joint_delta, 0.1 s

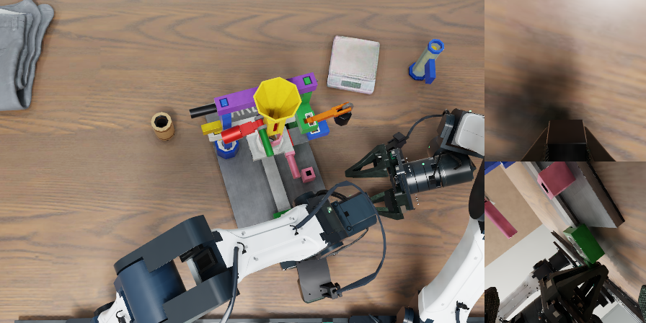R joints -16 123 65 -79 -58 -19, 257 -178 78, -13 92 -36, -49 -37 -79, 91. L joints -66 114 74 -49 -1 99, 154 -69 29, 1 0 -100, -28 96 0, 18. Camera 22 38 925, 33 0 -95, 0 -100 0

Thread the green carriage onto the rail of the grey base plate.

R500500500500500500501 L504503505498499504482
